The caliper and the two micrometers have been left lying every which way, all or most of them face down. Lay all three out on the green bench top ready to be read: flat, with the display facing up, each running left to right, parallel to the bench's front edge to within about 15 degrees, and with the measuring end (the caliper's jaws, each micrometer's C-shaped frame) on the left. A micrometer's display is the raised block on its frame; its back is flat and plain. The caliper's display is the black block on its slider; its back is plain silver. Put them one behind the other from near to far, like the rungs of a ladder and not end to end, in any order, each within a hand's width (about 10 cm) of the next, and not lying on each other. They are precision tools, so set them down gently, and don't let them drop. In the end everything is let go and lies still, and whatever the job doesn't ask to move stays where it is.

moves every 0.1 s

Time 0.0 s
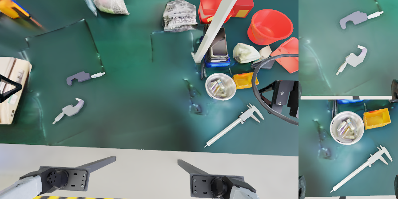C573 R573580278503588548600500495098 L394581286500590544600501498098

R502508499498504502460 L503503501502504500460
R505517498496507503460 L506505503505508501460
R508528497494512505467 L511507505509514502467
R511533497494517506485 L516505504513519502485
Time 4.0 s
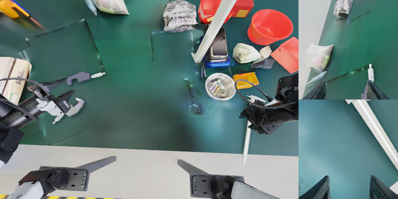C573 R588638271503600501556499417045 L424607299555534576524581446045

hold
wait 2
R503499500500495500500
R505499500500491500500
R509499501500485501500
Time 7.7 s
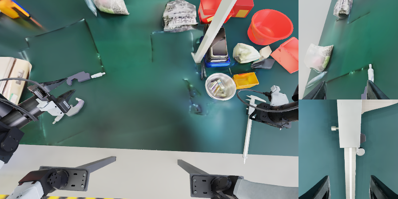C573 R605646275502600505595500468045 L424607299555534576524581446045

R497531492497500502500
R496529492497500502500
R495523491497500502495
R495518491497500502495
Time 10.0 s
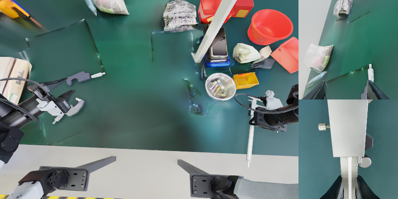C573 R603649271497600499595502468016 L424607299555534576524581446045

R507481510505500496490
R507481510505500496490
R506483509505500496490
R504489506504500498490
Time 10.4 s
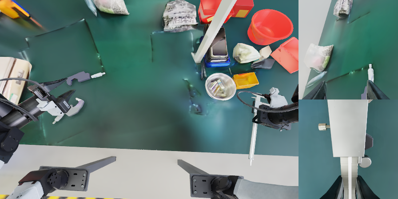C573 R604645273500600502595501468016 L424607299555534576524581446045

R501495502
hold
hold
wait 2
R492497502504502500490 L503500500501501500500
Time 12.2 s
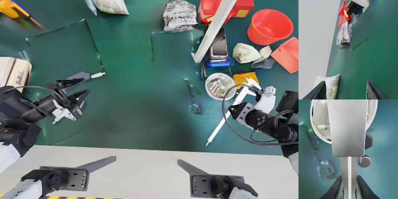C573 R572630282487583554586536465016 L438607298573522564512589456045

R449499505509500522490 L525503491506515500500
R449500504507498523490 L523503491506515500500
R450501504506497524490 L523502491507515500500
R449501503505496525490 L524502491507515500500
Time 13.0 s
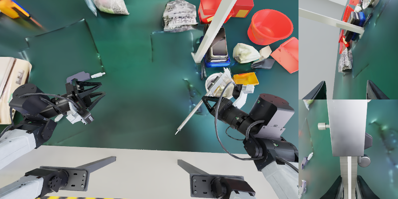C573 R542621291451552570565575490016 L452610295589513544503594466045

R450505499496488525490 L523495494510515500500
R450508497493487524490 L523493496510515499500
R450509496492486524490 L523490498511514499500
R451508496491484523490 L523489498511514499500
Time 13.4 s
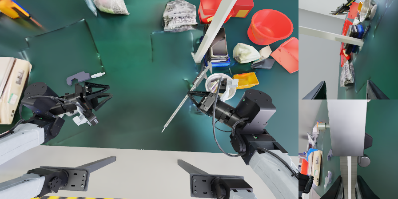C573 R527617294432535564548588503016 L459612293594510533499596472045

R452508495489483521490 L523490498511514499500
R453508495488482520490 L523490498512515498500
R452503497489482519490 L523491498512515498500
R453498500490481518490 L523492497511515498500
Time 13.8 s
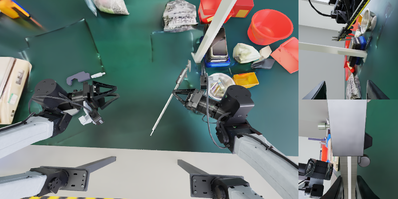C573 R515617295418525551532595505016 L464612293597507523498598480045

R453494502490480517490 L523491497511514498500
R454493502490480515490 L523492497511514498500
R456494501490480513490 L522492498511514498500
R469499498491485509490 L516492499509511499500
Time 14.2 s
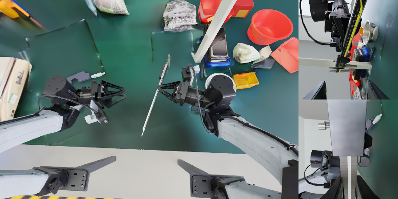C573 R500613297406511531514599506016 L471612292599504510498599488045

R473500498491486508490 L514492499508509499500
R474500498492487506490 L513492499508508499500
R473501500493487506490 L513494499507508499500
R477502498494489504490 L510493500507507498500
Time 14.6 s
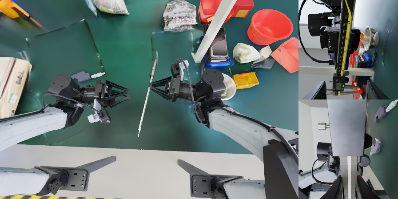C573 R492611298402506519506600503016 L474612291600503504497600492045

R481504499494491503490 L509493501506506498500
R484504499494492502490 L508493501505505499500
R485505499495493502490 L507493501504504499500
R486505499496493502490 L506492501505504499500
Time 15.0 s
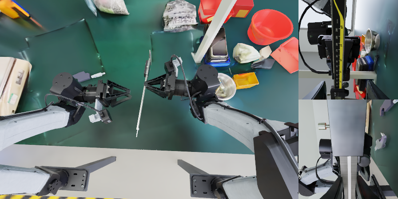C573 R488609299401503512504600501016 L476612290600502501498600494045

R486506499496494502490 L506493502505504499500
R487507499496494502490 L507493502505504499500
R487507499496495501490 L507494502505504499500
R490508499496496500490 L506494501504503499500
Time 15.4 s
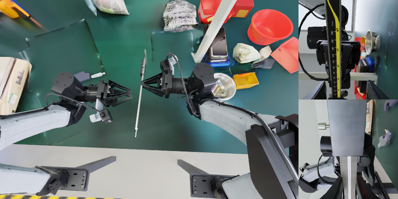C573 R486609299400502508502600500016 L476612290600502500498600495045

R492508499497497500490 L505494502504503499500
R494509499497498500490 L504493502504503499500
R495510500496499500490 L504493502504503499500
R495510500497499500490 L504493502504502499500
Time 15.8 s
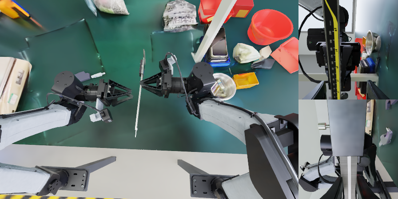C573 R485608299400501506501600499016 L477611291600502498498600496045

R495510500 L503495502503502499500
R496508499 L502497501
R498504500 L501498501
hold
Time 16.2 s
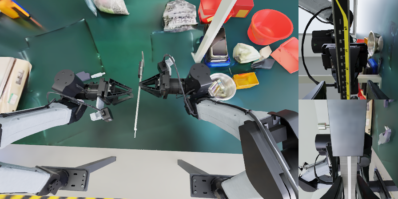C573 R484610298400501505501600497016 L477610291600501497499600498045

hold
hold
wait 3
L507500500
L513499500
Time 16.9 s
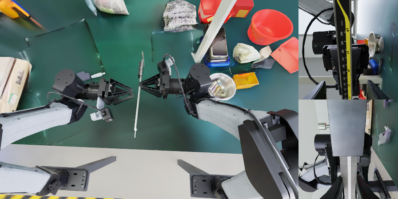C573 R484611298400501505501600497016 L479610290600501495499600498045

L515499501
L512499503
L510500505
L509501506498498501500
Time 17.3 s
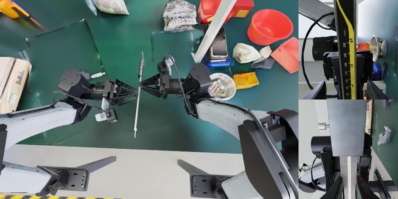C573 R484611298400501505501600497016 L483609289600501493499600499045

L508501506498498501500
L507501505499497501500
L508501504499497500500
L505501505499497500492
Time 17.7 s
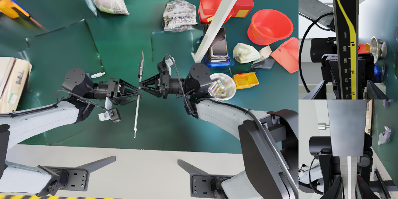C573 R484611298400501505501600497016 L486609289600501492499600499043

L503502505499497500492
L500501505499497501500
L500500505499497500500
L500500504499497500500
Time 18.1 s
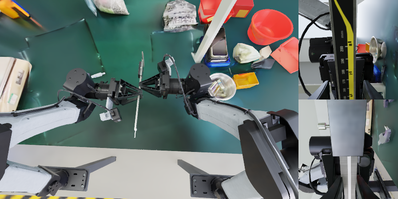C573 R484611298400501505501600497016 L486609290600501493499600499037

L500500504
L500501504498498501492
L500500502499499500492
hold
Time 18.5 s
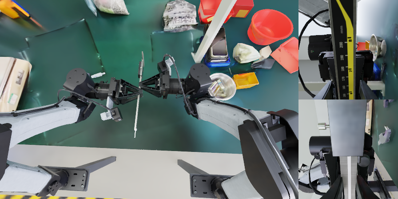C573 R484611298400501505501600497016 L486610291600501495499600499030

hold
hold
hold
L500500500499500500470
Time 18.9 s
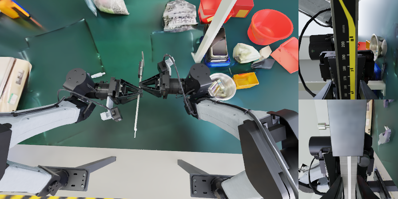C573 R484610299400501505501600497016 L486610291600501495499600498023

L500501500500500500470
L500499500500500500485
L500500500500500500485
L500499500500500500485
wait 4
R500501499499500499528
R500501499499500499528
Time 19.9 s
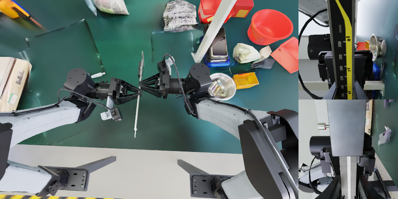C573 R484611299400502505501600497032 L486610291600501495499600497016

R500500499500500500521
hold
hold
hold
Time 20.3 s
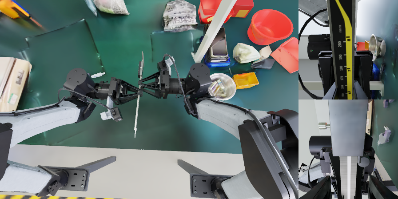C573 R484611299400502505501600498043 L486610291600501495499600497016

R508500499499502500500
R517499499499505500500
R531499497498509499500 L499501498497498501490
R542498497498513499500 L498503497493496503490
R548497499498517499500 L497503494486493505490
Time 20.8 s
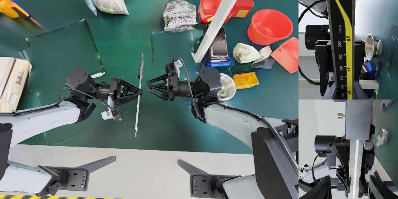C573 R492610297401502513502600497043 L486612291600504497495599490016

R547499499498518498500 L495500490483491506490
R546501498497521497500 L494496488481490506490
R547501498496523496500 L493496489481489507490
R547500499496525495500 L493499490480488508490
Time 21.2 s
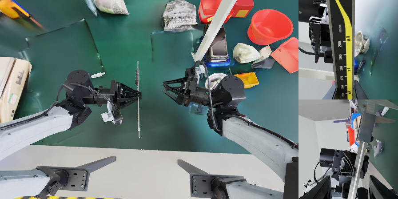C573 R507609296406506532504600491043 L485613289599515506488594467016

R548500500497526494500 L493500490480488508490
R548501500497526493500 L493499490481488508490
R549502500496527492500 L493500489480488508490
R549503500495527492500 L493499489481488509490
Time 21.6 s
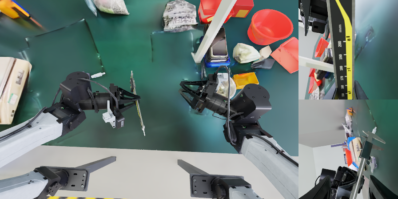C573 R521607295418515555507598483043 L483615286595529513482581444016

R550503500495526491500 L493499490481488509490
R550504500495526490500 L494496492483488509490
R550505499494525489500 L496491495485488509490
R547503500495523489500 L498487497486489509490
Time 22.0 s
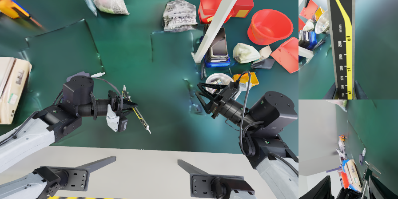C573 R536608294436528571510595471043 L481620281586548514478561424016

R546500502496522490500 L498486499488488509490
R532495504500515492500 L498489498488488509490
R520493505502509495500 L498492497488488510490
R510495504502505497500 L498494497488488512490
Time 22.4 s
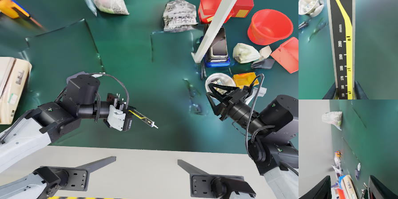C573 R543608294448534578512594467043 L479622278575565512478542412016

R508497503501503498500 L498496498488488512490
R506497502501503498500 L498500499489488513490
R506497502 L497507498488488515490
R505497502 L497514497488488517490
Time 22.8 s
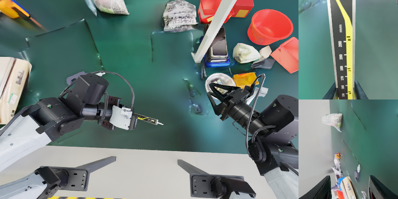C573 R544608294450534579512594467043 L477624275560579509481525405016

R503497501 L497516497489488518490
R501499501 L497516497491488519490
R500499500 L497517498492489520490
L496518498493489521490
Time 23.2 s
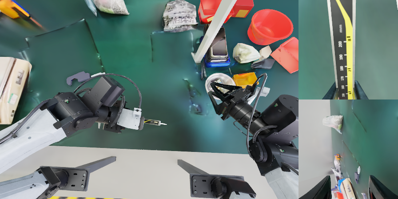C573 R545607295451534580513594468043 L475630272539592503485509402016

L495520498495489521490
L494523497496490522490
L494526496497491523490
L495529498499492520490
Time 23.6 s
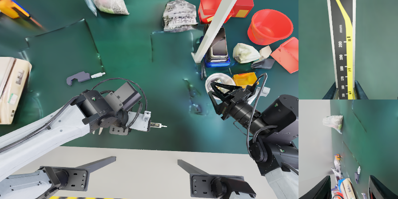C573 R545607295451534580513594468043 L474638269515599499490500400016

L495528499501493516490
L494524500501494513490
L495517501501495510490
L497514501501496507490
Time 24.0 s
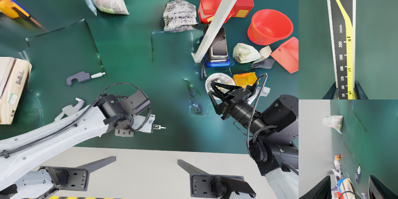C573 R545607295451534580513594468043 L473646268502600499493499400016

L498512501501497504490
L498512500500497503490
L498513500500498503490
L496514498499498504490
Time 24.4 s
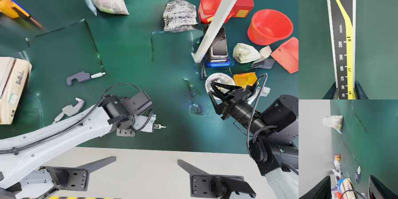C573 R545607295451534580513594468043 L473648269500600500495500400016

L496515497499498504490
L495515497499498504490
L495513496499498504490
L493511495499498504490
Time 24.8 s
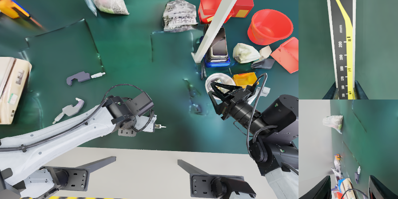C573 R545607295451534580513594468043 L474650269499600501495500400016

L494510495499499504490
L493509496498499503490
L493509496498498503490
L493509496498498503490
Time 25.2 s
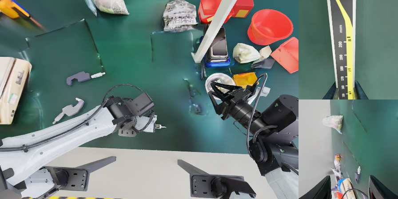C573 R545607295451534580513594468043 L474650269498600501495501400016

L493508496498499503490
L494507496
L496504498
L498502499
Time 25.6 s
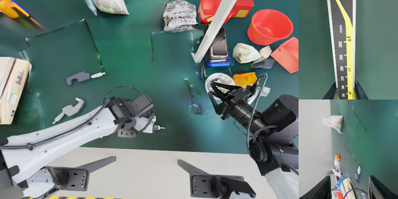C573 R545607295451534580513594468043 L472652268496600499496499400016

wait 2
L499503500
L499506500
L499508500
L499507500
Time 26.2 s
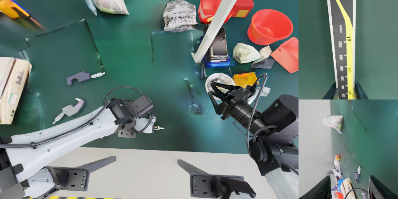C573 R545607295451534580513594468043 L472654268496600499496499400016

L500506500
L500506500
L500507501
L500507500
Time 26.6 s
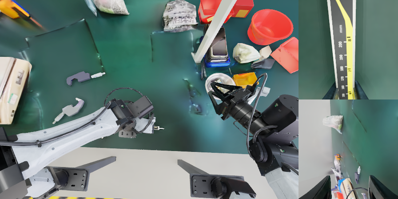C573 R545607295451534580513594468043 L472656268496600499496499400016

L500507500
L500500500
hold
L500499500
hold
L500499500500500500516
L500499500500500500516
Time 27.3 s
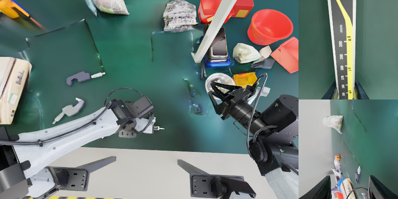C573 R545607295451534580513594468043 L472656268496600499496499400024

L500499500500500500514
hold
hold
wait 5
L500491501
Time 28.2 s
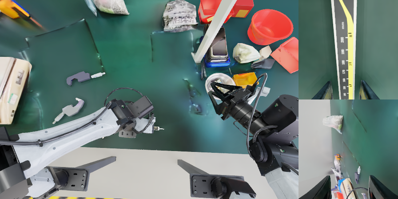C573 R545607295451534580513594468043 L472656268495600499496499400031

L499483501
L497470504
L499458509503499496500
L493454514506498494540
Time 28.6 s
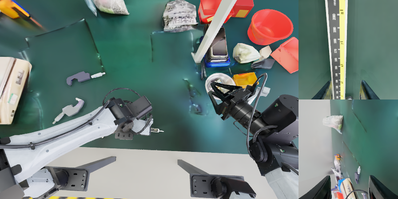C573 R545607295451534580513594468043 L468651266491599496496495400042

L486457519507496493540
L475467520506495494522
L468477518505495496500
L461486514503495498500
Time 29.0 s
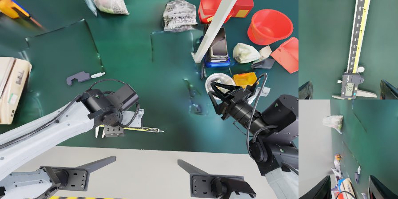C573 R545607295451534580513594468043 L460642271497600500505500400074

L458491512503495500500
L458493511503495500500
L458493511503494500500
L459492512503494500500
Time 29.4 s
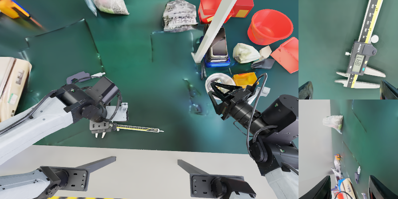C573 R545607295451534580513594468043 L447641275496600500514501401074

L459493512503493500500
L459493511503493500500
L458493511503493500500
L458493511504493500500
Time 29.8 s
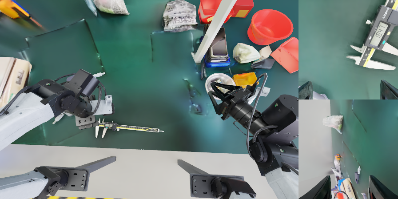C573 R545607295451534580513594468043 L433639279495600501526502403074

L458494511504492501500
L459494510503492501500
L459494511503492501500
L459494511503492501500
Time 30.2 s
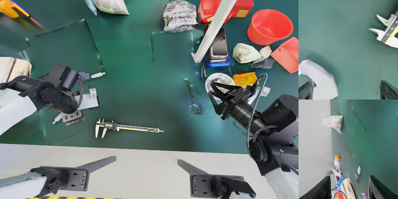C573 R545607295451534580513594468043 L420639282494600502538504408074

L460494510504492501500
L473494507503496501500
L476494507503497501500
L478494508503497501500
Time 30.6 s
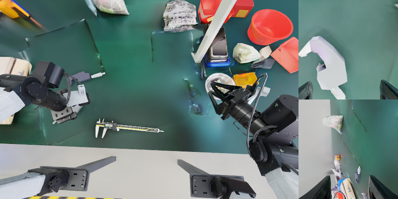C573 R545607295451534580513594468043 L410638284492600502545505411074

L476493509504496501500
L481493509504498501500
L485493510504498500500
L486493510504499500500
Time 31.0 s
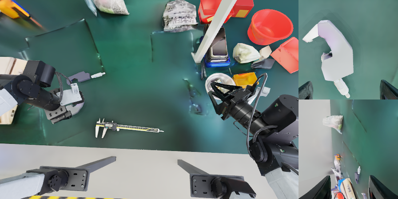C573 R545607295451534580513594468043 L405638284492600501550505413074

L487493511504499500500
L489492512504499501500
L489492512504499501500
L489492513504499501500
